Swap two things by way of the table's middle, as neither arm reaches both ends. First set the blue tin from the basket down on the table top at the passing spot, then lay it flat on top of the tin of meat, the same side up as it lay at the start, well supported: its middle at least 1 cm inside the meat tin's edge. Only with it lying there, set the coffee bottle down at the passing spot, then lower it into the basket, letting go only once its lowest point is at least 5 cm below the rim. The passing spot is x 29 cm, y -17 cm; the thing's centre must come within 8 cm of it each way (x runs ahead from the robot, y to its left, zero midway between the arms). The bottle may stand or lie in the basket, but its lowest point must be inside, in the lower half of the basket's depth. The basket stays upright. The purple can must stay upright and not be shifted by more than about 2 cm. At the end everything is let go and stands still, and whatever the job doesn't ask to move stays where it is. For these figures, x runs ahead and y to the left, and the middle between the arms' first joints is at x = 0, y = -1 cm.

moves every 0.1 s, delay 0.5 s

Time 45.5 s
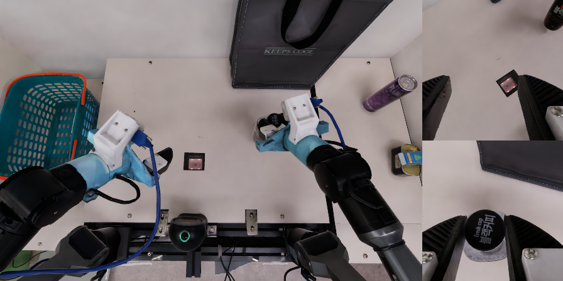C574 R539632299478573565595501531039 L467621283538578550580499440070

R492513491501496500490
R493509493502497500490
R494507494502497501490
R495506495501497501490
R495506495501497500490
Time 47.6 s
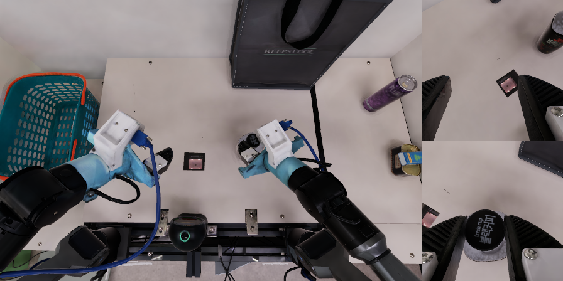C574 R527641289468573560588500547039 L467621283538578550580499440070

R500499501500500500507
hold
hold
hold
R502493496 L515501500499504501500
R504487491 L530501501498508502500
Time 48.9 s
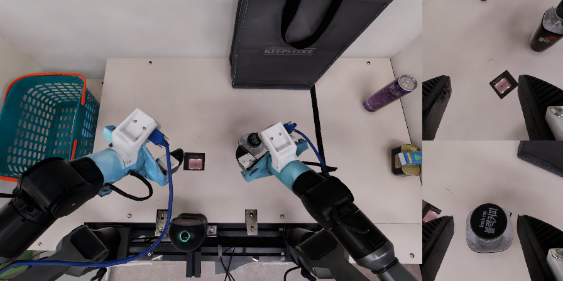C574 R529638287468573560588500547067 L475622283539580545576499435070

R529480496500510500500 L521497500499505501500
R528481496501510500500 L521497500499505501500
R529479495501512500500 L523497500499505502500
R535474495501514500500 L528497499499506502500
R527480496500511501500 L521498498499504501500
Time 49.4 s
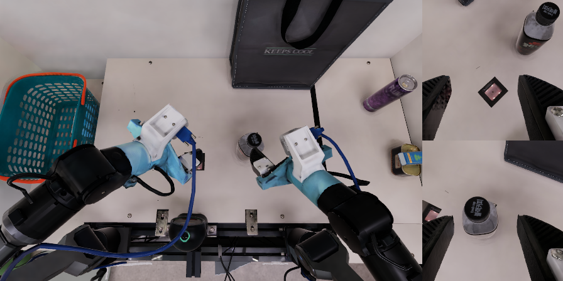C574 R537626282472572564592500540067 L486623284541582539570499428070

R529480496500513500500 L521498499499504501500
R530479494500513500500 L524498499499505501500
R535475494501516500500 L529497499499506502500
R527481495501512500500 L521497498499504501500
R514491496500506500500 L524498497499504501500
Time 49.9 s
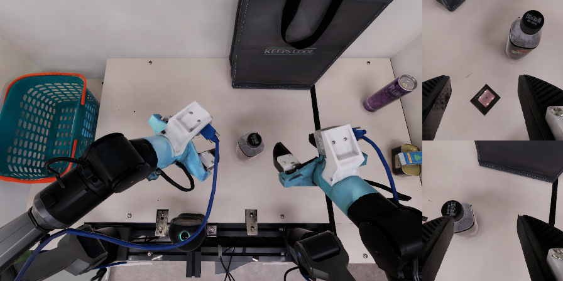C574 R551616281484570570598500522067 L497623285541584535565500424070

R506498498 L526498498499504501500
R502500498 L528497498499505502500
R501499499 L519497498499504501500
L515497498499503501500
L514497498
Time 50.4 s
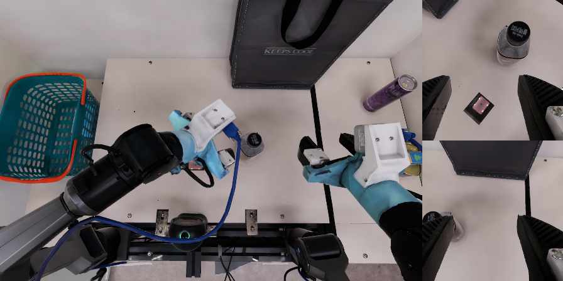C574 R561608280495569572600501507067 L505624285541586531561500421070

L515497497499503501500
L513497497
L511497497
L511496497
L511496497500502500500
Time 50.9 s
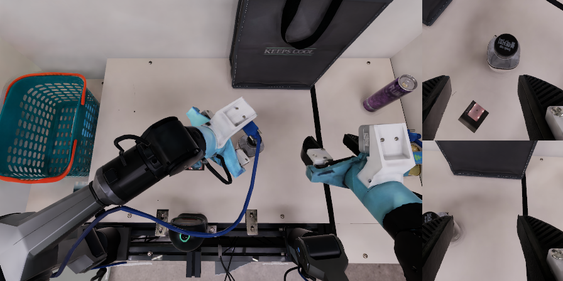C574 R561608280495569572600500506067 L514625286540587528558500418070

L511496497
L507496497
L504496497
L502496498
L502496498
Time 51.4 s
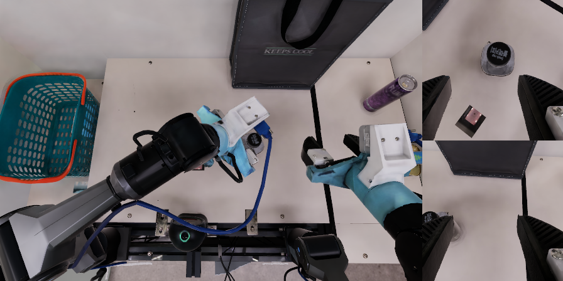C574 R561608280495569572600500506067 L518625286540588527556500417070

L502496498
L501496498
L500498499
hold
hold
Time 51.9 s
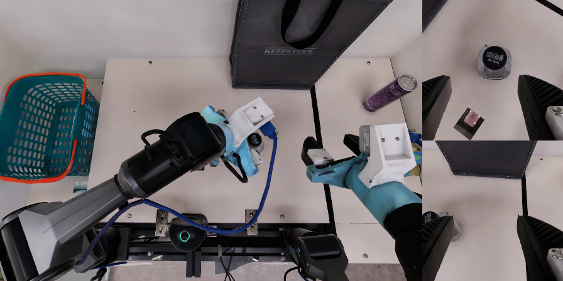C574 R561608280495569572600500506067 L520625286540588526555500417070

hold
L506507502499501501500
L512515504499501502500
L518525506498501503500
L519529506498501503500
L517525507
L514520507
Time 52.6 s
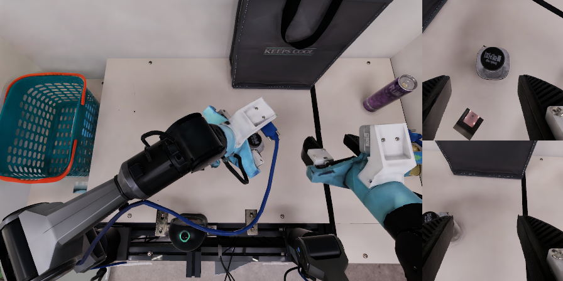C574 R561608280495569572600500506067 L520625285540588526555500416070

L512515507
L511513506
L508513505
L506514504
L505513504
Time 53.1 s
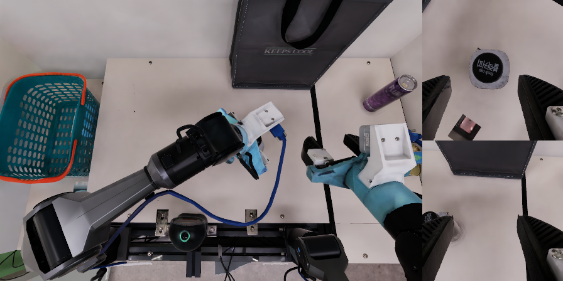C574 R561608280495569572600500506067 L526635287536591523554500416070

L505512503
L504509503
L503509503
L503509503
L503508502
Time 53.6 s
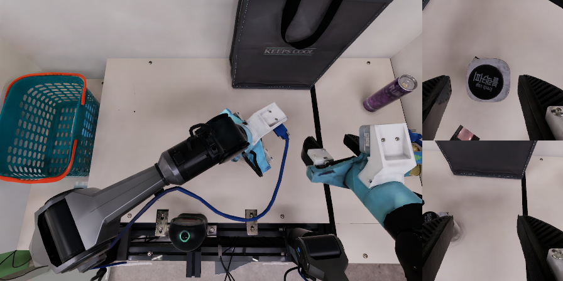C574 R561608280495569572600500506067 L529639289537590523554500416070

L502507502
L501505501
L501504501
L500504501
L500504501
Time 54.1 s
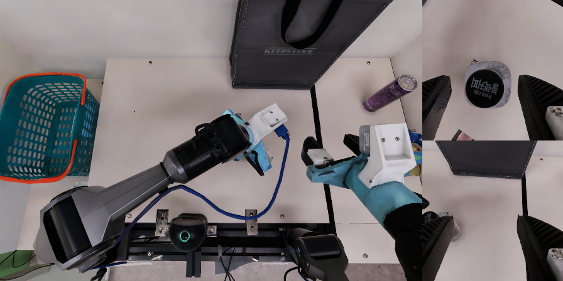C574 R561608280495569572600500506067 L530641290537590523554500416070

L500503501
hold
hold
hold
hold
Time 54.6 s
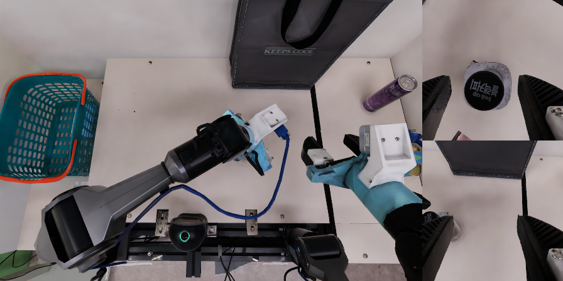C574 R561608280495569572600500506067 L530642290537590523554500416070

L500500501500500500460
L500500501500500500460
L500500501500500500460
L500500501500500500462
L500500500500500500463
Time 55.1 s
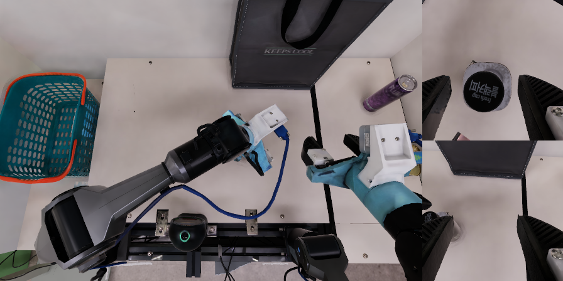C574 R561608280495569572600500506067 L530642290537590523554500416070

L500500500500500500463
L494486501
L489473501
L476469501500499500490
L466467501500498499490
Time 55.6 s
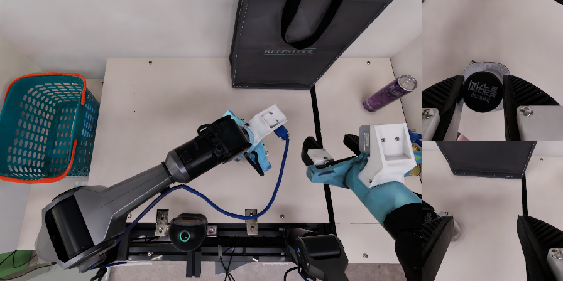C574 R561608280495569572600500506067 L530643290537590523554500416038

L461470500500497499490
L457480499500496500490
L455488498499495500490
L455492497499495500490
L456491498500495500490
L457490499500494499490
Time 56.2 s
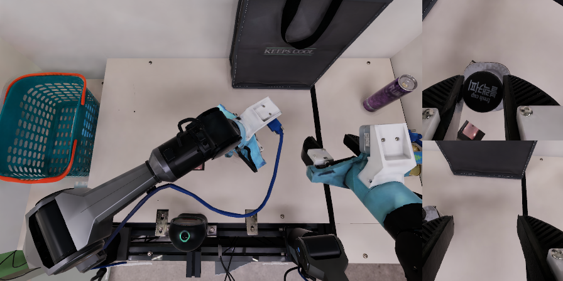C574 R561608280495569572600500506067 L522633291537589525556500417038

L457489501501494498490
L457490501501494498490
L457490500501493498490
L458490500501493499490
L458490500501492499490
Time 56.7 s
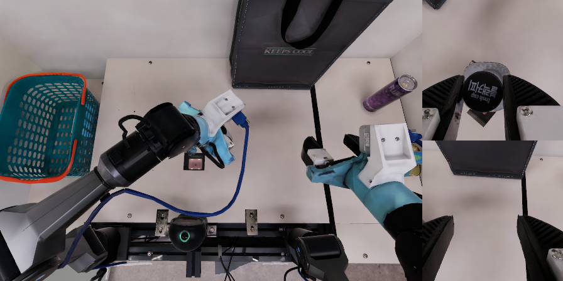C574 R561608280495569572600500506067 L502631292533590527563500422038

L457491500500491499490
L456492499500491499490
L455493497500491499490
L455493497500490499490
L456494497500490499490
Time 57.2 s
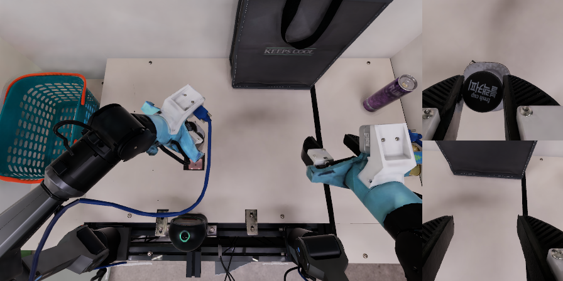C574 R561608280495569572600500506067 L486628293531590531571500429038

L456494497500489499490
L456494497501488499490
L456494497501488499490
L457494497502487499490
L457494497502487499490
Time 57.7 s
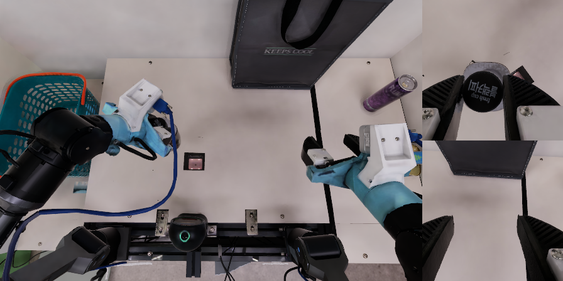C574 R561608280495569572600500506067 L466624294527589538581500442038

L457494497502486499490
L457494498501486499490
L457494498501486499490
L458495498501486499490
L459495498500486499490
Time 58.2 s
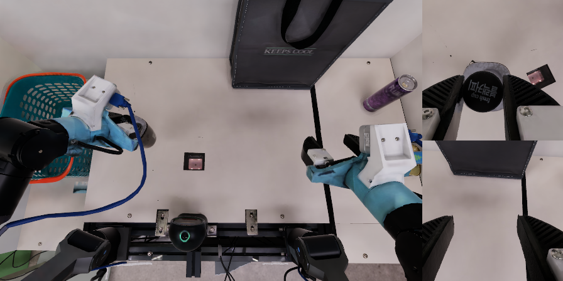C574 R561608280495569572600500506067 L447622295519587545591501459038

L459496499500486499490
L459495499500486499490
L459494501500486499490
L459493502500486499490
L459494503500486500490
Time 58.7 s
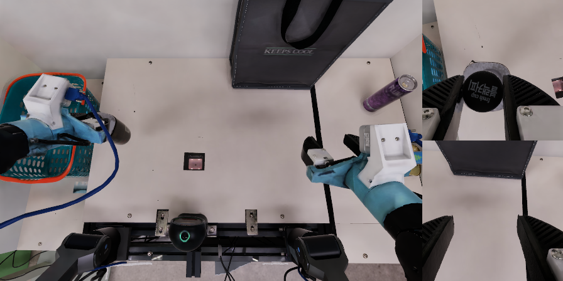C574 R561608280495569572600500506067 L428620296509586550598501481038

L459495504500487500490
L459496505500487499490
L458496506500488499490
L458496506500488499490
L459496507500489500490
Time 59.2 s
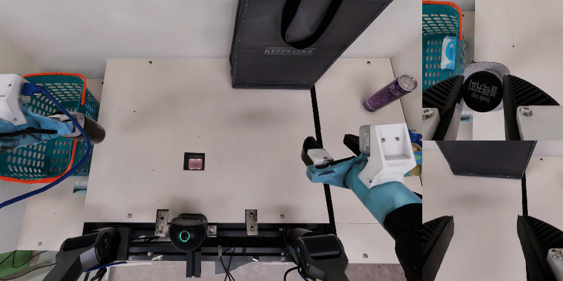C574 R561608280495569572600500506067 L409619297498586551600501503038

L459496507501490500490
L459496508501490500490
L458496509501491500490
L458496510501491500490
L458502509501492500490
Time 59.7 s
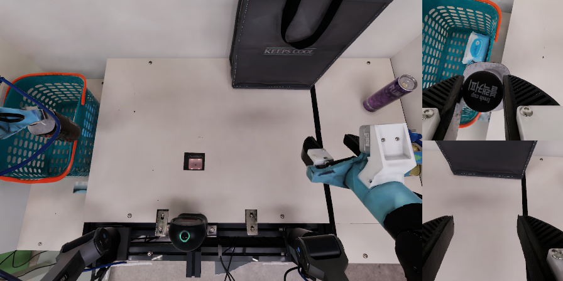C574 R561608280495569572600500506067 L390619299488587549597501523038

L460509508500493499490
L461513507500494499490
L467520505499495499490
L472526504499497499490
L475530502499497498490
